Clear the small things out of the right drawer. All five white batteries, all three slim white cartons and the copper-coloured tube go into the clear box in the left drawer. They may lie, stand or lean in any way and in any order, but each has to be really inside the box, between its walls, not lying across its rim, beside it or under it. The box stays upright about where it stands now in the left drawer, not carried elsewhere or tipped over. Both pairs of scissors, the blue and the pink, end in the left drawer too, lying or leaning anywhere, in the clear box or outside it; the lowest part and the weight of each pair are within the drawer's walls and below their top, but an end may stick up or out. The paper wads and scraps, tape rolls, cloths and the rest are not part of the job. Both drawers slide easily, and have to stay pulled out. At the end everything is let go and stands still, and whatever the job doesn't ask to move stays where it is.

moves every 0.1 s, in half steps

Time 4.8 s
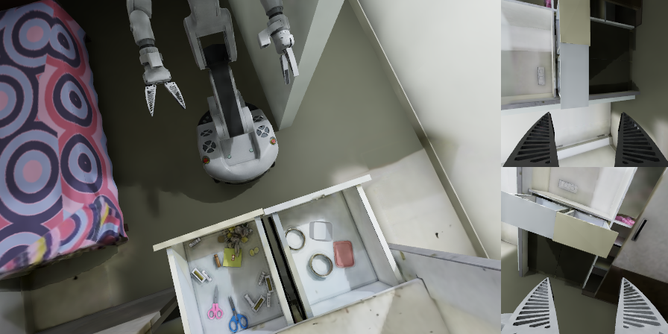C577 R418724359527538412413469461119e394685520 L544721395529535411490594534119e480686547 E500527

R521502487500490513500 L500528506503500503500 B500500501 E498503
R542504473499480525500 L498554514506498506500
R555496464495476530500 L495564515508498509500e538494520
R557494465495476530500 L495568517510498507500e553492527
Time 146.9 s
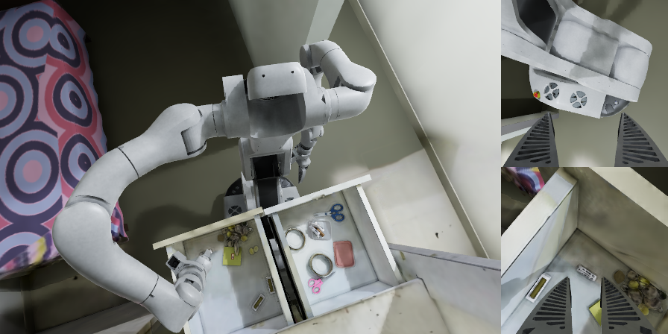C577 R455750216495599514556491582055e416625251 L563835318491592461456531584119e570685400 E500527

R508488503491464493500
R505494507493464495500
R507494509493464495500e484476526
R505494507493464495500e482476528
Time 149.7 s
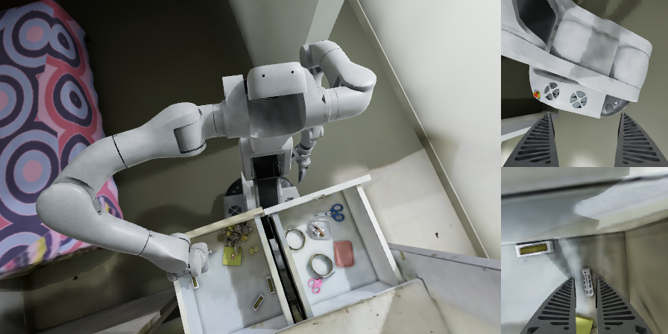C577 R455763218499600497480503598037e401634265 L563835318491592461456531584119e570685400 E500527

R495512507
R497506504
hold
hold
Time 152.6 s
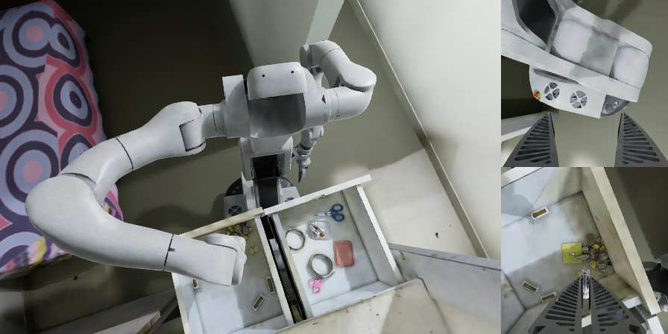C577 R491718228504600499512501599012e422612251 L563835318491592461456531584119e570685400 E500527

R563476510500516498490e562438491
R568484508500514498490e567430498
R572486503496514497490
R572494507498514498490
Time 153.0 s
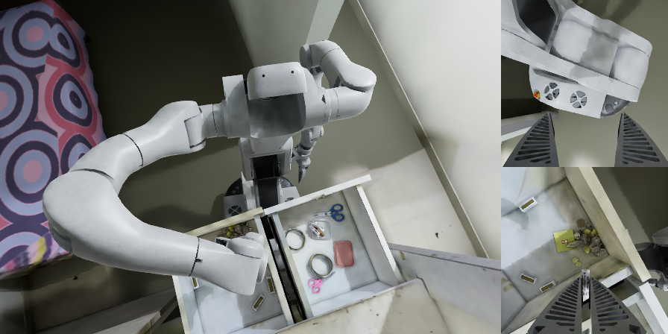C577 R505716231505600500523499597012e434601250 L563835318491592461456531584119e570685400 E500527

R570500509500514498490
R569504511500516500490
R569506511500516500490
R567510510498514498490
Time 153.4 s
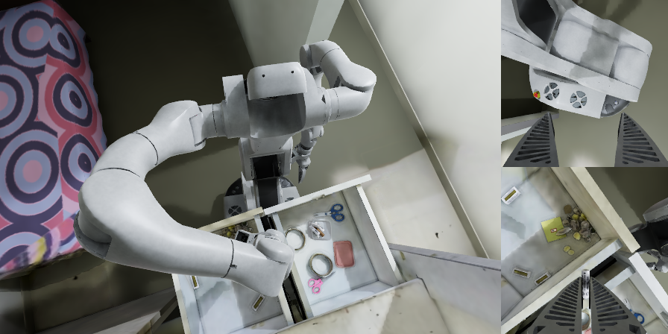C577 R519717234506600500534498594012e447596249 L563835318491592461456531584119e570685400 E500527

R567512512500514498490
R567514512500516498490
R567516510500516498490
R567520512500516498490
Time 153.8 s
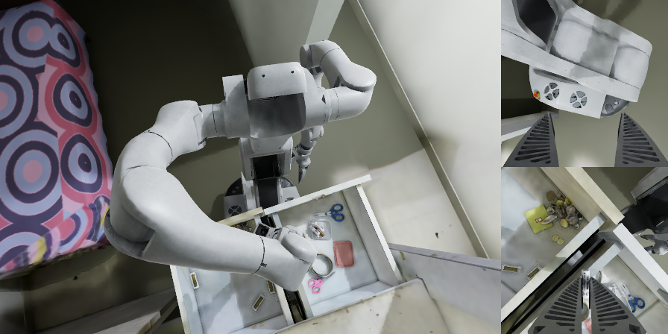C577 R532719236508600499545497589012e459594249 L563835318491592461456531584119e570685400 E500527

R567520514502516498490
R567522514502516498490e552518490
R567522514500516498490e550522489
R572520521503514496490
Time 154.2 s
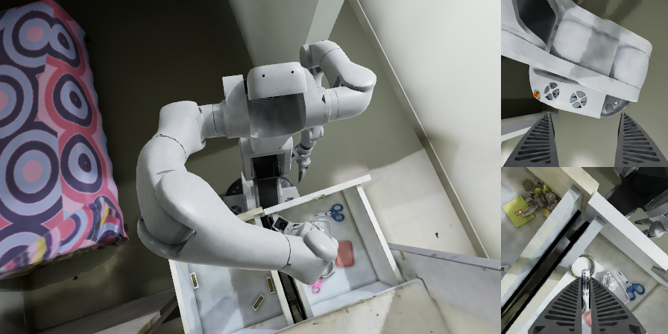C577 R545723239509600499555496583012e470596247 L563835318491592461456531584119e570685400 E500527

R570520519503514496490
R570520519503514496490
R570518519502514498490
R545512513502508498490
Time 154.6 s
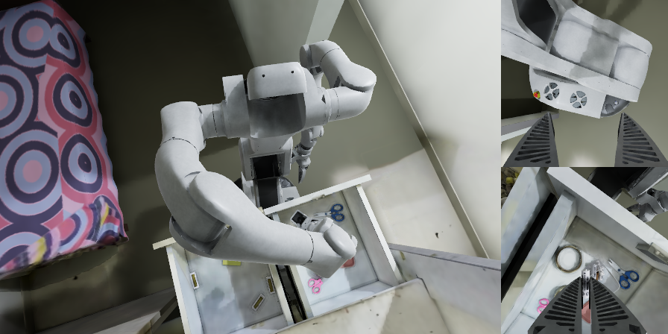C577 R557727241510599500563493577012e480599247 L563835318491592461456531584119e570685400 E500527

R541512512502508498490e522524491
R545510513502510498490
R544512515502510498490
R530508513
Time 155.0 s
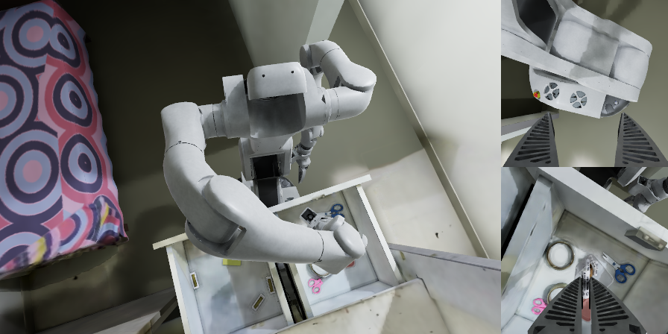C577 R564729243511599500568493573012e484603246 L563835318491592461456531584119e570685400 E500527

R523510510e506526487
R521512509500502498490e501532482
R519516507503504496490
R516512504
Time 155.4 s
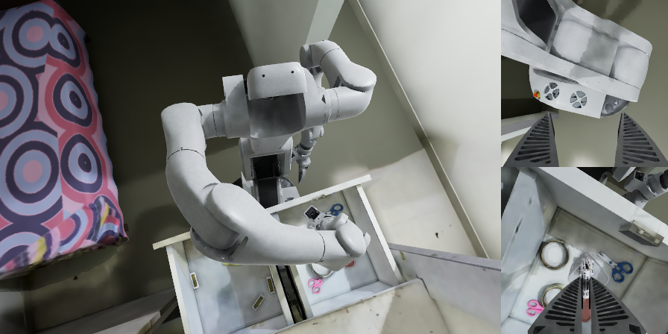C577 R567731244512599500569492572012e486608244 L563835318491592461456531584119e570685400 E500527

R512508504500502498490
R512508504
R511510506e502524490
R511510506502502500490e502528486
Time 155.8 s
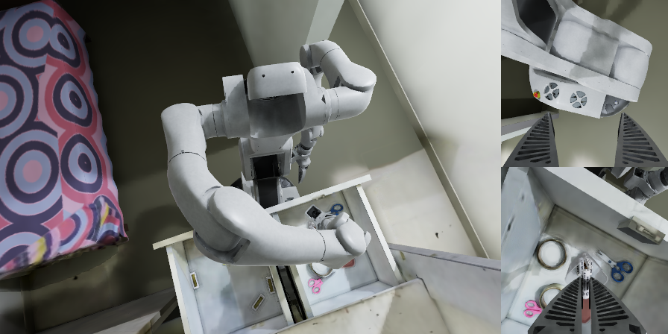C577 R569733244512599500569492571012e486610243 L563835318491592461456531584119e570685400 E500527

R512508504
R510502503
R507500505
R505498505
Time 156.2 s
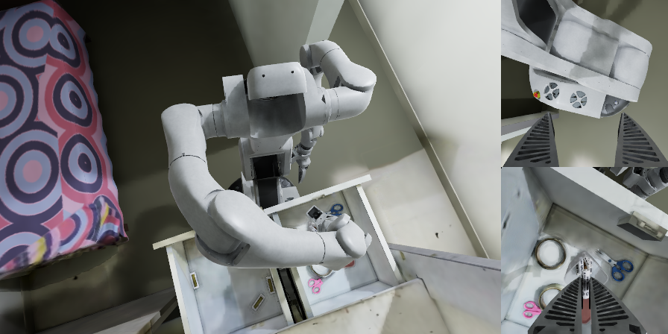C577 R570734244512599500570492571012e487612243 L563835318491592461456531584119e570685400 E500527

R505498505
R505498505
R503498505
R501500504
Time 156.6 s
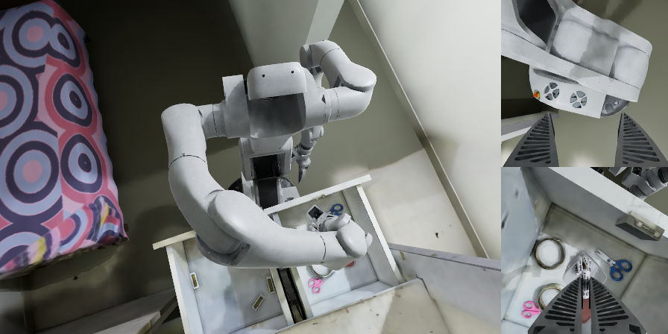C577 R570734244512599501570491571012e487613242 L563835318491592461456531584119e570685400 E500527

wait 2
R504524501
R506548499
R503538494
R501534496e496540483
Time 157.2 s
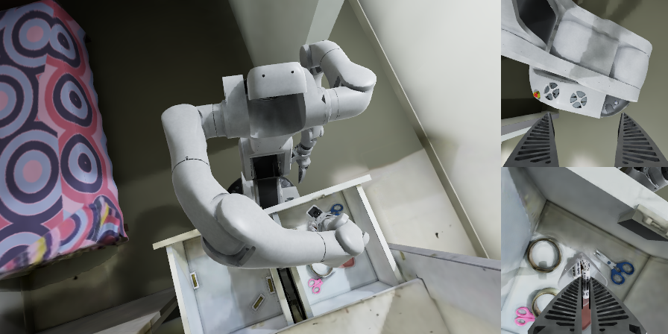C577 R571740245512599501570491571012e488617241 L563835318491592461456531584119e570685400 E500527

R501538494e495548481
R504540499
R502522498
R501518496
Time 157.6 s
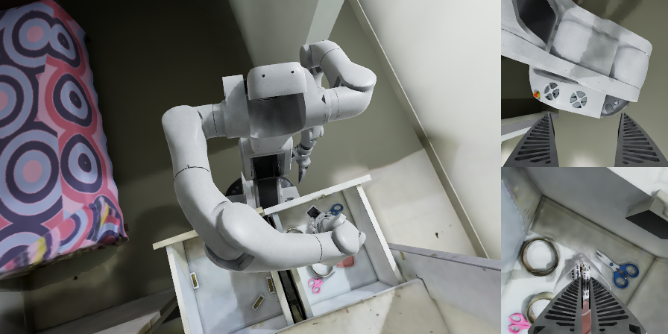C577 R572745245512599501570490571012e488624239 L563835318491592461456531584119e570685400 E500527

R501522494e495528491
R499522494e494534489
R503516496
R501514494
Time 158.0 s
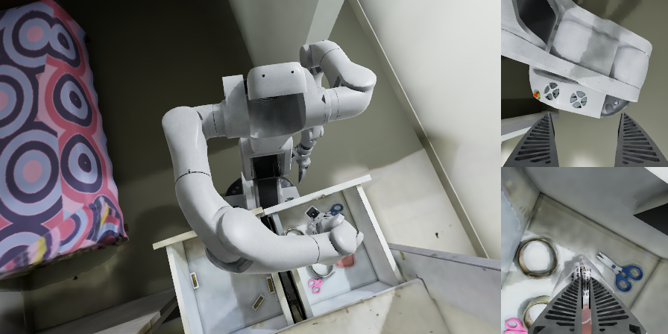C577 R572749245512599501570491571012e488628238 L563835318491592461456531584119e570685400 E500527

R501512492
R501512494
R501514494e493526493
R499512494e491526493
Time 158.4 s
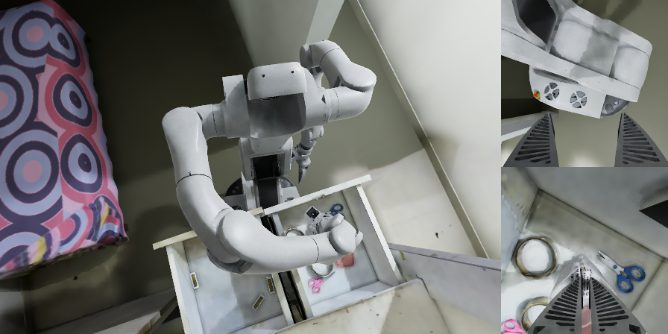C577 R572751245512599501570491571012e488631237 L563835318491592461456531584119e570685400 E500527

R499506496
R499502494
R501500494
R501500494
R501500494
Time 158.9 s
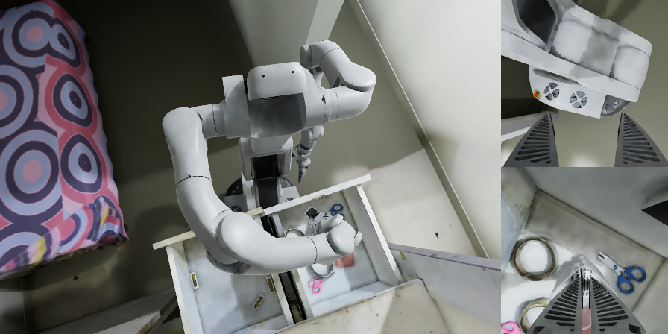C577 R572752245512599501570491571012e488632237 L563835318491592461456531584119e570685400 E500527

R501500496
hold
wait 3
R500498498500502500514
R500498498500502500507
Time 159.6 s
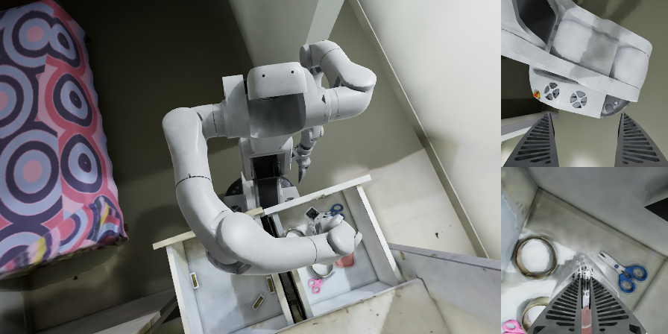C577 R572752244512599500570491571016e487632237 L563835318491592461456531584119e570685400 E500527

R492452499500502500505
R484406496500504500500
R469408477500516500500e451454492
R457432461500528500500e441468491
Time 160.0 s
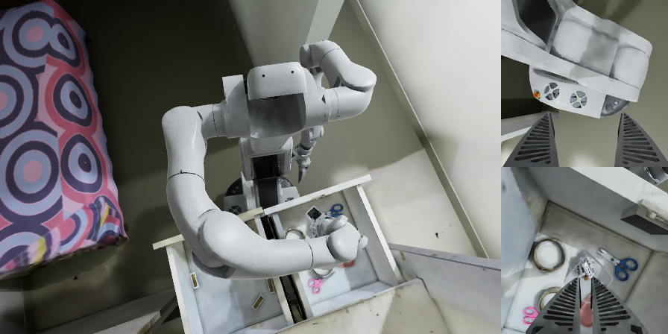C577 R569737242512599500576491565019e481625236 L563835318491592461456531584119e570685400 E500527

R454452457502534500500
R456456455502534500500
R453462452502532502500
R451464452502532502500
